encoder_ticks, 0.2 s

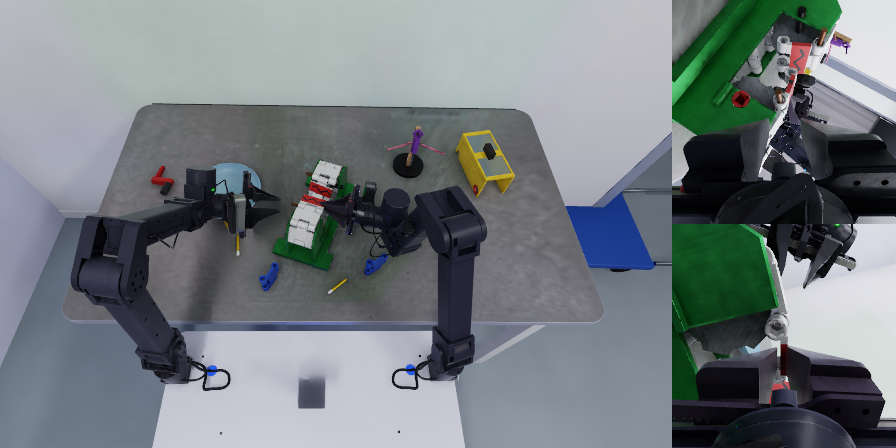R joints 17 124 47 72 -56 97, 381 -28 125, 27 96 1, 22 -8 97, 6. L joints -9 97 52 6 63 102, 359 92 152, 20 -93 -31, 50 -17 85, 27. Camera -166 -34 928, 52 -2 -85, -1 -100 2
2240,3463,2588,2872,1408,3154,6,1945,3157,2641,2111,2765,3210,27

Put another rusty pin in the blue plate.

2240,3463,2588,2872,1408,3154,0,1939,3175,2644,2148,2772,3202,28
